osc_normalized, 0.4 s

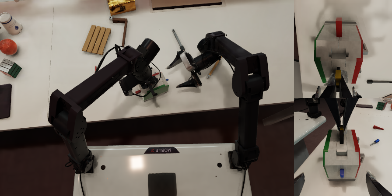R 337 -65 89, -36 88 -32, 93 38 0, 86. L 305 38 117, 9 -24 -97, 92 38 -1, 7. Camera -36 55 902, 33 0 -95, -3 -100 -1

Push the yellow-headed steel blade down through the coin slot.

[0.000, 0.000, 0.000, 0.000, 0.000, 0.000, -0.99, -0.009, 0.003, -0.028, 0.001, 0.002, 0.006, 1.00]
